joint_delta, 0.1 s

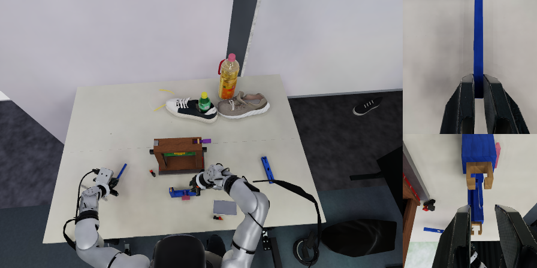R joints -118 -48 128 4 -96 -8 -43, 289 -17 111, -2 50 -86, -100 -3 1, 20. L joints -50 72 -60 42 -65 17 -39, 359 310 38, 63 -28 -72, -39 -92 1, 7. Camera 36 -40 1035, 47 -3 -88, -5 -100 1

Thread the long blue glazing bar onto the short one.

R500500500500500500500501 L499501508499491497503493
